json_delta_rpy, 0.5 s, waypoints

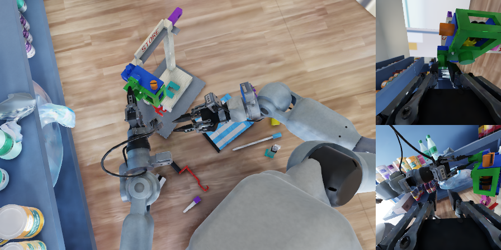R 343 -143 399, 54 82 -17, 76 -56 -33, 29. L 511 -123 419, 80 -59 -6, -9 -2 -100, 22. Camera 116 44 1433, 19 -20 -96, -72 -69 0

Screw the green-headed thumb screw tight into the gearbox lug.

{"right": {"position": {"x": 0.1, "y": 0.1, "z": 0.2}, "rotation": {"roll": 0.0, "pitch": -0.1, "yaw": -0.1}, "grip": 0.29}, "left": {"position": {"x": 1.5, "y": 0.9, "z": -3.7}, "rotation": {"roll": 4.0, "pitch": -21.4, "yaw": -0.9}, "grip": 0.00}}
